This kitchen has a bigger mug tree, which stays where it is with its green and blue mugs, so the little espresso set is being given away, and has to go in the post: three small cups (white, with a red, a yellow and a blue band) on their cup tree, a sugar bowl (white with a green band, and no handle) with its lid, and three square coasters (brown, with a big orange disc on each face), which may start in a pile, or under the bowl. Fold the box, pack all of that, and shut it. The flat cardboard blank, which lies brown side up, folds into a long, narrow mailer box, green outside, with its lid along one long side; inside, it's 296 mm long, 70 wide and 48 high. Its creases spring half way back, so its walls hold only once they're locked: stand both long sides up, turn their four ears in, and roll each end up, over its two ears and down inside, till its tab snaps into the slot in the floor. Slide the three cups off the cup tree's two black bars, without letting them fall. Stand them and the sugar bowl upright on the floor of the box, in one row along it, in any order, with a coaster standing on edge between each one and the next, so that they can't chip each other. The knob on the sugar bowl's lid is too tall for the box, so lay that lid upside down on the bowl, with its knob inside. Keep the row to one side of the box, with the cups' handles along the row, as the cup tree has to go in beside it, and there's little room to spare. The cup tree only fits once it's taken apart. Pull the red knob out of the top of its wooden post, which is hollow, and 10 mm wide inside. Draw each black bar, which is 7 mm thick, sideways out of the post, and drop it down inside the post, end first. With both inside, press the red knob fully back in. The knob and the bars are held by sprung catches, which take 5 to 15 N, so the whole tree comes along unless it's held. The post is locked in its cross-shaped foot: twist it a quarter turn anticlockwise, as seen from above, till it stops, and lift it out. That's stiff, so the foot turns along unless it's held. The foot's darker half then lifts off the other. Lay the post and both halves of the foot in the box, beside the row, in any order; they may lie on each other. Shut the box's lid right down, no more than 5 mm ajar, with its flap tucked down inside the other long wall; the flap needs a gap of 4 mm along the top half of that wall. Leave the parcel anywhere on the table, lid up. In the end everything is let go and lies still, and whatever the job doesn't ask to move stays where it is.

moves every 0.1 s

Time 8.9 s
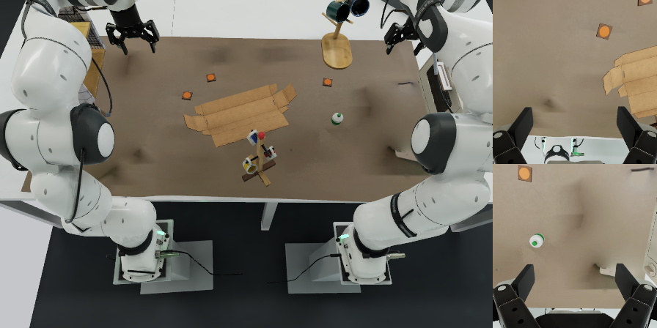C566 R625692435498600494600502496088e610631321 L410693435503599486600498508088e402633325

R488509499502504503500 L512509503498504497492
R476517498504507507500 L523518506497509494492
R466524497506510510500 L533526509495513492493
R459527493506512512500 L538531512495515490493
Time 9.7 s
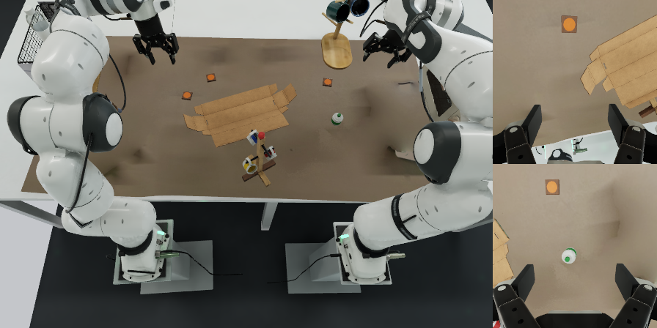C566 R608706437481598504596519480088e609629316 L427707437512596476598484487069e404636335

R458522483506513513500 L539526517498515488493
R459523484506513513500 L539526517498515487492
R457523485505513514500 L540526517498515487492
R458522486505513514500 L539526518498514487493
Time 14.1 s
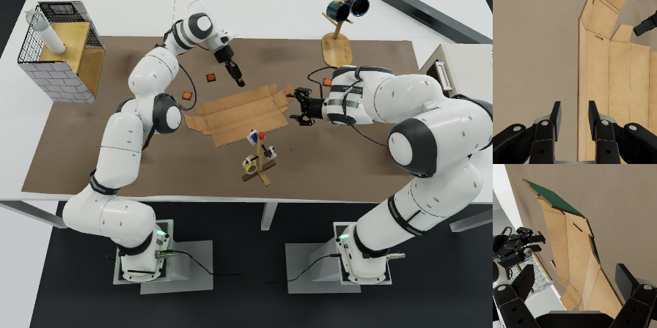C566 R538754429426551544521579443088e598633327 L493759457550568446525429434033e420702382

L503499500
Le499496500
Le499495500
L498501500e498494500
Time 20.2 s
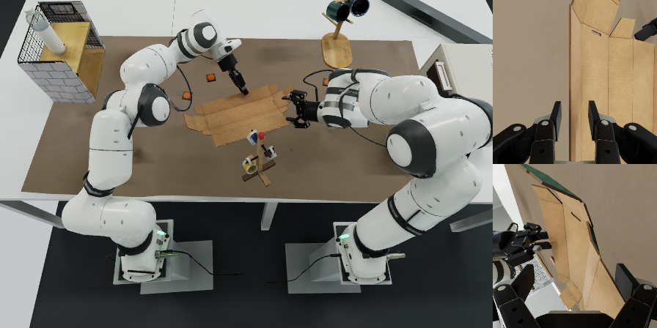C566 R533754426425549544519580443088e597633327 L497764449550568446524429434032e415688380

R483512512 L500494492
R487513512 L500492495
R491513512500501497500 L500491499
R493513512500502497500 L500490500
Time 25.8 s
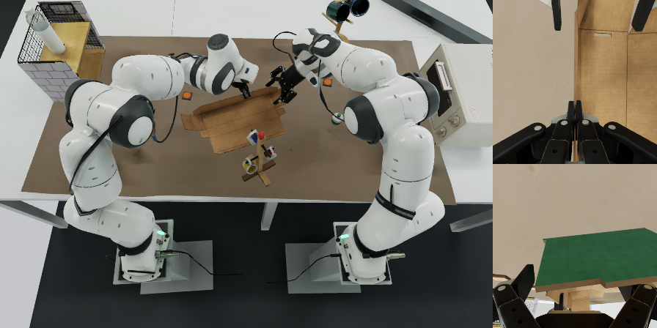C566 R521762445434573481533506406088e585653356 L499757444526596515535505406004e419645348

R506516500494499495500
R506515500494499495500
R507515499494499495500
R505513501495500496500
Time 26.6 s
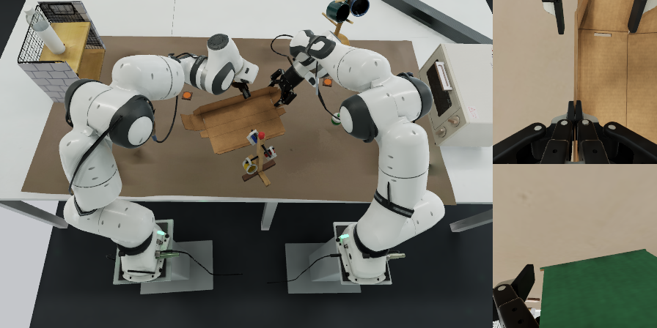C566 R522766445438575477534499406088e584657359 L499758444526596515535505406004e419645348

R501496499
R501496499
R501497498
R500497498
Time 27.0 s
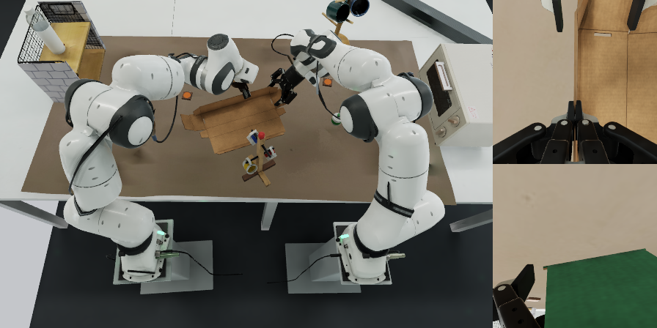C566 R523766446437574477534499406088e584657359 L499758444526596514535505406004e419645348

R500497498
R500497497
R499497497
R500498497
R500498497
R501500498
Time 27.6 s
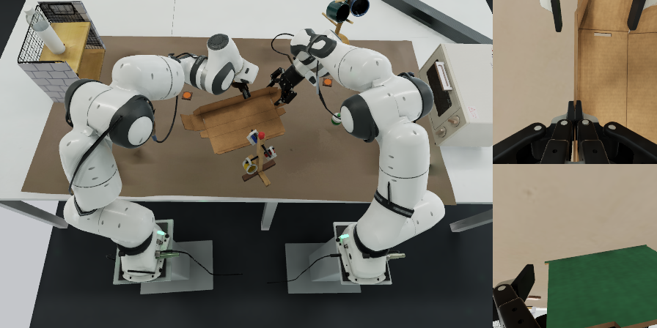C566 R522765446437574477534500406088e585656359 L499758444526596514535505406004e419645348

R501500497
R501501497
R501501497
R501501498
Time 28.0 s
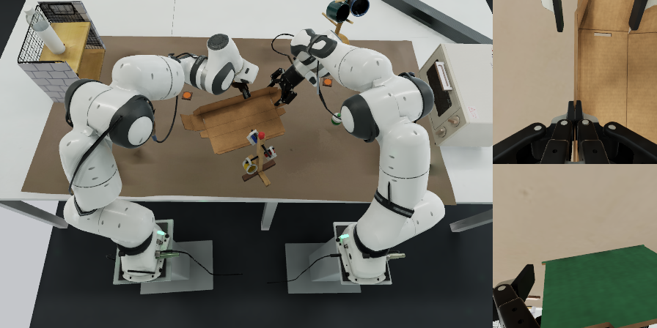C566 R522765445437574477534499406088e585656359 L499758444526596514535505406004e419645348

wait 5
R500501502
R500500503
R505490505
R511480507
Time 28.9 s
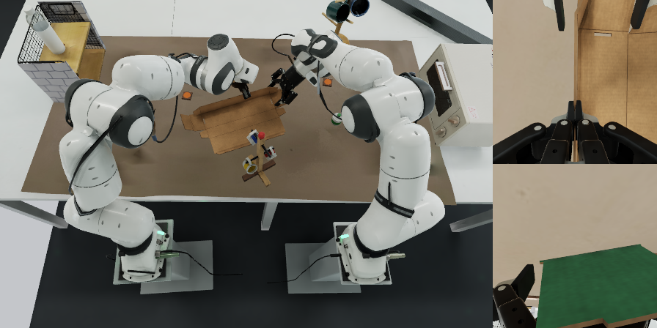C566 R523765445437574477534499406088e585655359 L499758444526596514535505406004e419645348

R514472506
R516467504501500501500
R511472491507498503500
R507480479512496504500
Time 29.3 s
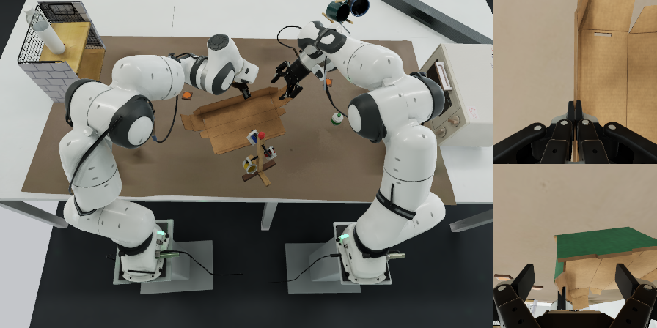C566 R527756446436574480535504406088e588651355 L499758444526596514535505406004e419645348

R502489466519494504500
R498494458523493505500
R494494453525493506500
R495493452526493506500
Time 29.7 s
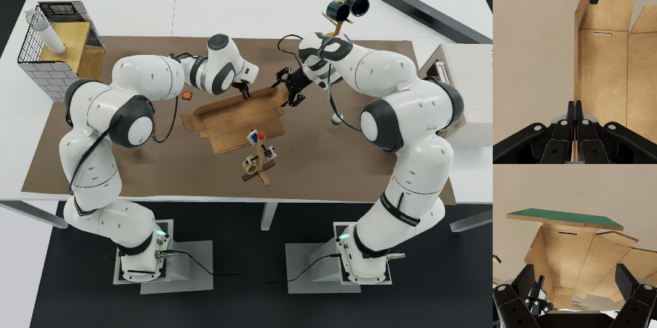C566 R527755438435576489541523412088e590643346 L499758444525596514535505406004e419645348

R497492453526494505500
R498491455526494504500
R499490456526494503500
R498490457527494502500
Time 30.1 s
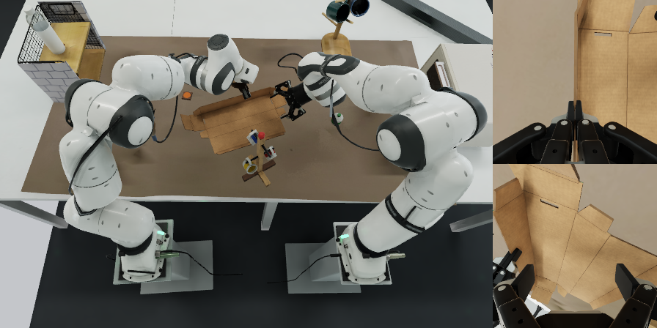C566 R526754424433574506548549427088e594635330 L499758444526596514535505406004e419645348

R498489458527494501500
R498489458527494500500
R497489459526494500500
R497488460526494499500
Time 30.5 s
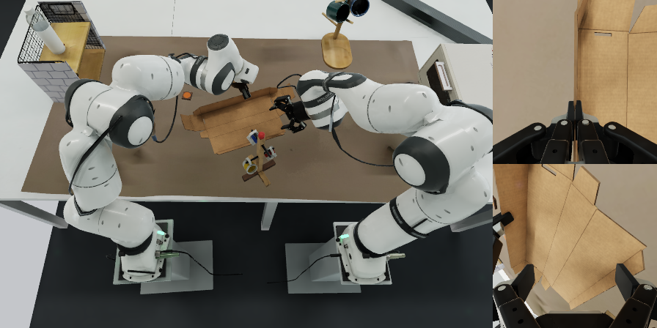C566 R525753411433571522554566447088e597631318 L499758444526596514535505406004e419645348

R497489462525495499500
R496490465524495498500
R496499475517497499500
R496507486511498500500
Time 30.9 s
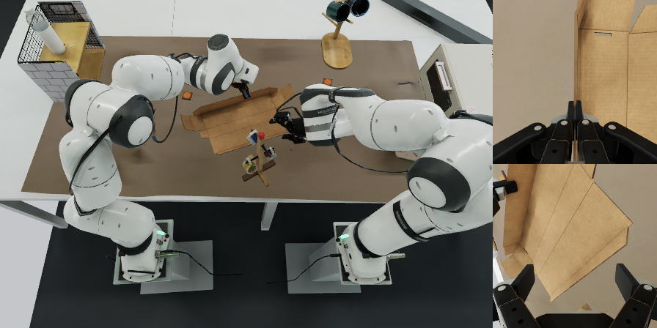C566 R525754400435568533559573466088e600629311 L499758444526596514535505406004e419645348

R495506496505500502500
R494503503503501502500
R492503507501501503500
R491506509501501503500
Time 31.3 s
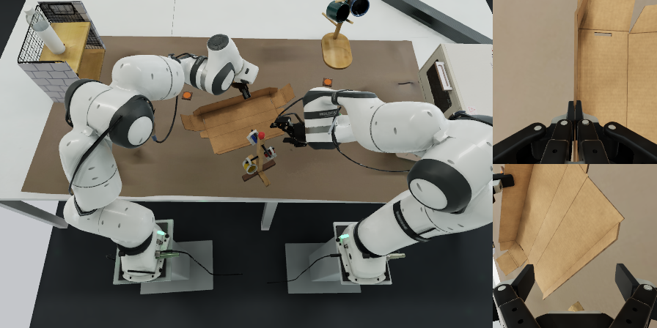C566 R526756398435568535560574469088e600629310 L499758444526596514535505406004e419645348

R490510509500502503500
R490514510500502503500
R489516512500502503500
R488516513500501504500
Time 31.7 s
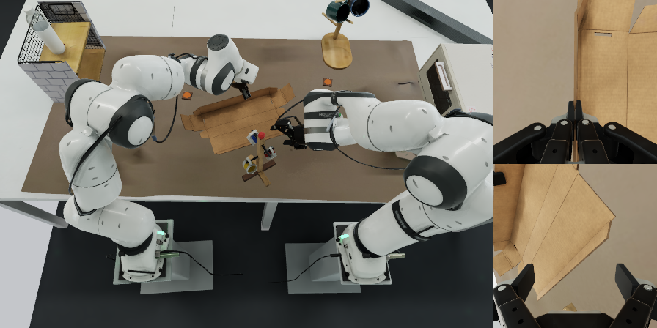C566 R526759397436568535561573469088e598629312 L499758444526596514535505406004e419645348

R488511515500501504500
R488506517500502504500
R488501518501503504500
R488499518501502504500
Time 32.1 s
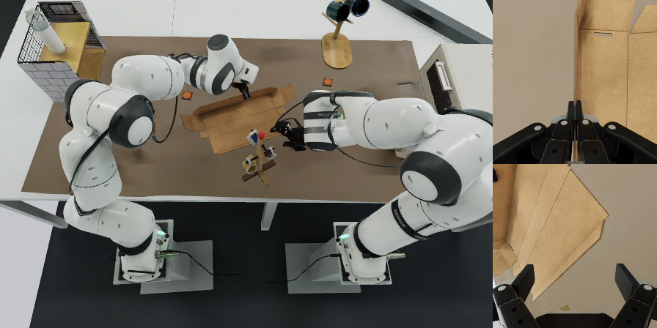C566 R526762397435568534561573469088e597630314 L499758444526596514535505406004e419645348

R488499517501502504500
R488499517501502504500
R488500518501502503500
R490502517
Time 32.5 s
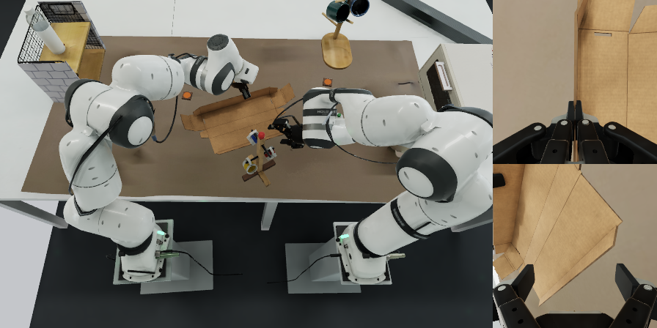C566 R524761400434566535559575469088e596630316 L499758444526596514535505406004e419645348

R492503514
R492502512
R493499510
R494498509
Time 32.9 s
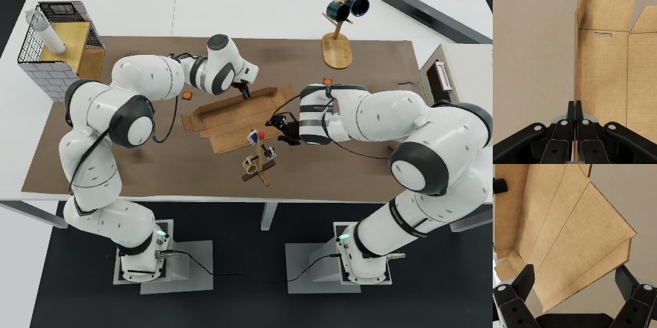C566 R521761404434566536558575469088e594631319 L499758444526596514535505406004e419645348

R496494509
R497491509
R497487510
R497485511
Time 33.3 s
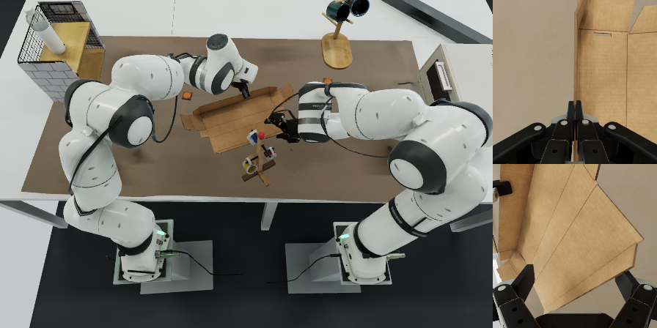C566 R520760406433565536558576470088e594631320 L498757444526596515535505406004e419645348

R497483511 L501500498
R497482510 L501500498
R498481510 L501500498
R497480510 L501500498
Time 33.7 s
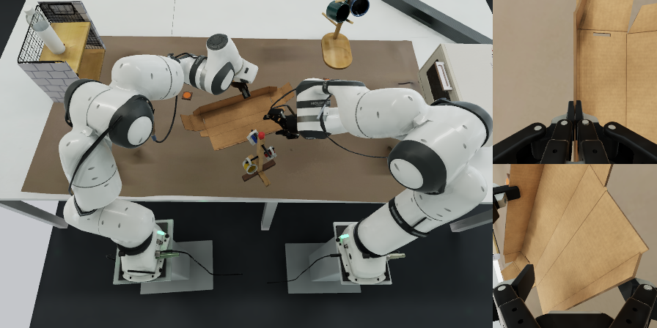C566 R519758408433566536558576470088e594631320 L498757444526595515535505406004e419645348

R498479511498503501500 L501501498
R500479512497505502500 L501501498
R504481514494509505500 L501501498
R507483515492512507500 L501501498
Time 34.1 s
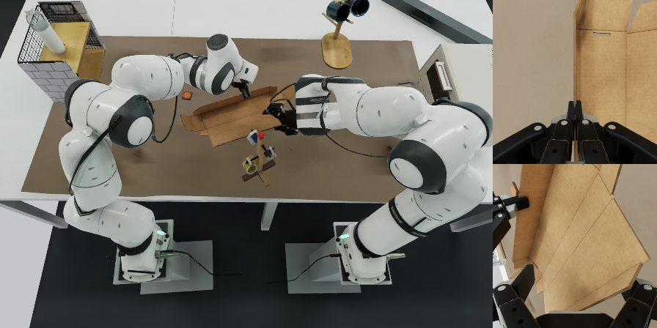C566 R519754412433565537554576464088e594631320 L499757444526595515535505406004e419645348

R509484516490514509500
R509484516489515511500
R506486511492511509500
R505487510492510509500
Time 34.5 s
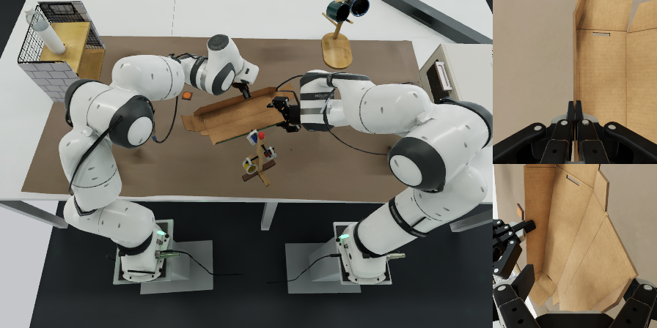C566 R522753417433563540543576452088e595631321 L499758444526596515534505406004e419645348

R503488508492510509500
R503488508492510509500
R501489505494508507500
R501490505495507507500
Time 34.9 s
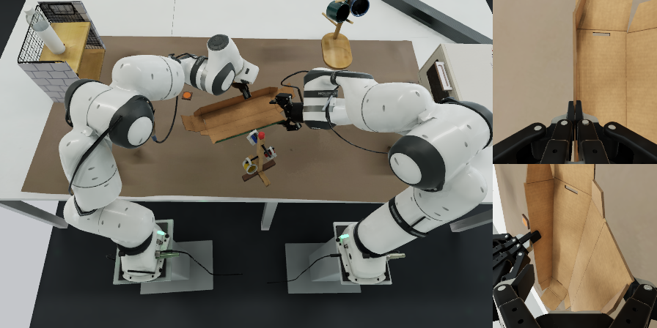C566 R523752420432561541535576445088e595631321 L499758444526596514534505406004e419645348

R501490506494508507500
R502490507493508508500
R502490508493508508500
R501491505495506506500
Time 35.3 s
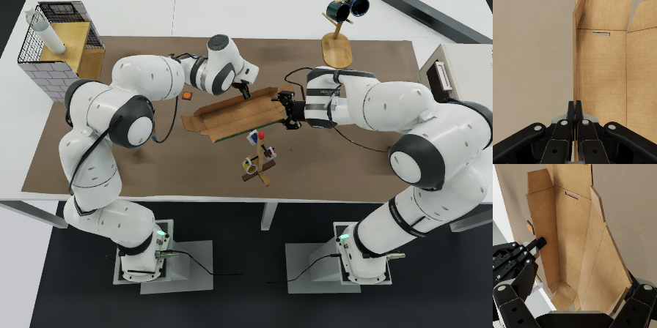C566 R524751422432559543527575439088e595631322 L499758443526596514534505406004e419645348

R500492503496505504500
R498493501497503503500
R498494500498502503500
R498494499498502503500
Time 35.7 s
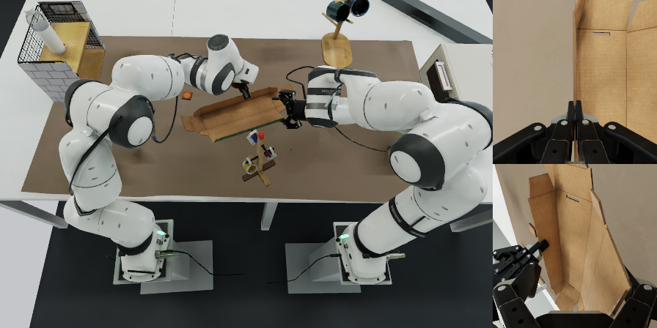C566 R525750422432559543525574438088e596631322 L499758443526596514534505406004e419645348

R498494499498502502500
R498494499498502502500
R498495499
R498496498
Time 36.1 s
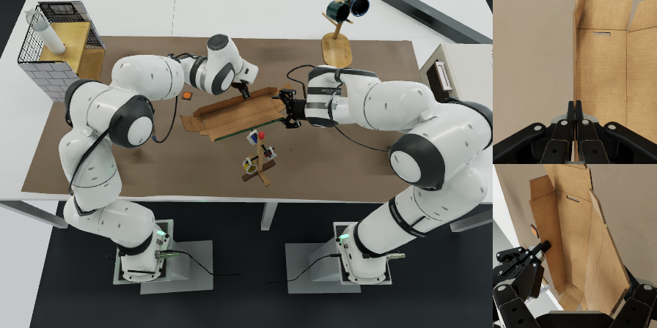C566 R524750423432559544523574436088e596631322 L498758444525596514535505406004e419645348

R499496497
R499497497 L501499501
R499497497 L501499501
R499497497 L501499501
R499497497 L501499501
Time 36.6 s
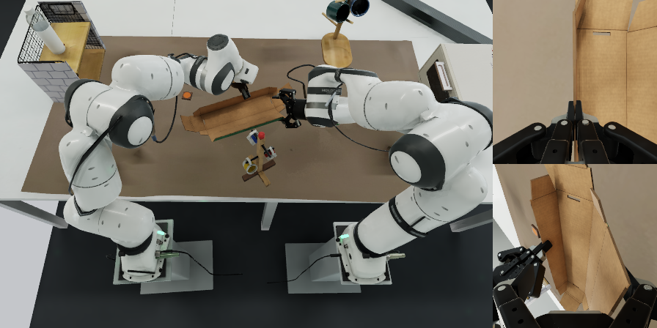C566 R524749423432558544522574436088e596631321 L498758444525596514535505406004e419645348

R500498497
R500500497
R501501497
R502502497
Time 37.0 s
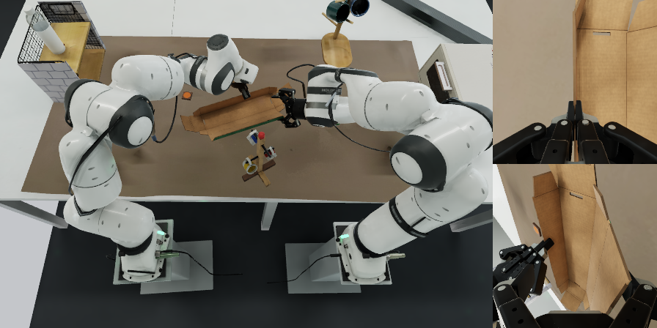C566 R524748422431558544522574436088e596631321 L498758444525596514535505406004e419645348

R502502498
R502502498
R502502498
R502502498
R502501499
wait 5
R500500506500498501500
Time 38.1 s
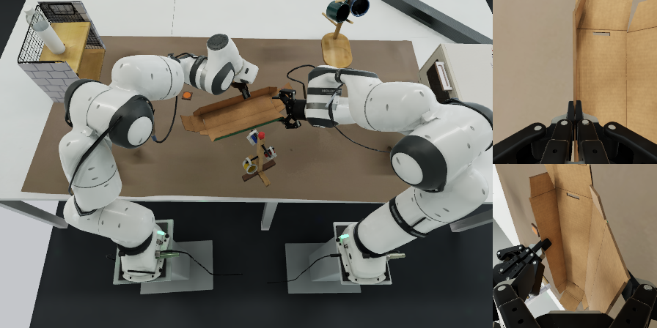C566 R524749422431558544522574436088e596631321 L498758444525596514535505406004e419645348

R500500512500497502500
R500500517499496503500
R500500523499496504500
R499503528499496504500
